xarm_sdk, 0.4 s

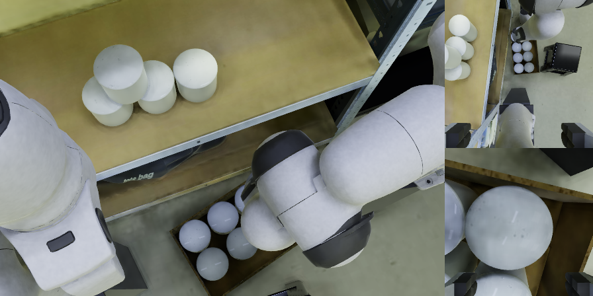R -11 -165 123, -15 18 -97, -91 -42 7, 77. L 8 211 905, 2 1 -100, -99 -13 -2, 78. Camera -130 93 1409, 28 -10 -95, -34 -94 0
right.set_servo_cartesian([-11.0, -164.5, 122.5, 176.1, 12.9, -66.2])
right.set_gripper_position(836)
left.set_servo_cartesian([7.7, 210.9, 905.4, -178.6, 0.5, -82.4])
left.set_gripper_position(848)

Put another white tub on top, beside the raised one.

right.set_servo_cartesian([-7.3, -156.4, 115.0, 177.0, 13.8, -66.4])
right.set_gripper_position(850)
left.set_gripper_position(850)
